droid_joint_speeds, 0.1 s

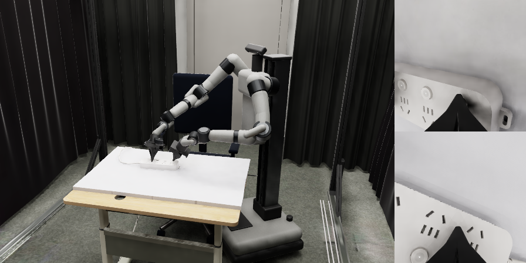R joints -44 4 -46 -53 -12 18 -44, 606 45 43, 29 47 -83, 96 -10 28, 0. L joints -14 40 -30 -110 -41 -3 -58, 495 75 42, 31 -44 -84, -77 41 -50, 0. Camera 934 1713 816, -31 -89 -34, -94 33 0

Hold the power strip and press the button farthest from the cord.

[0.00, 0.00, 0.00, 0.00, 0.00, 0.00, 0.00, 1.00, -0.08, 0.02, 0.03, -0.06, 0.08, 0.03, -0.11, 1.00]
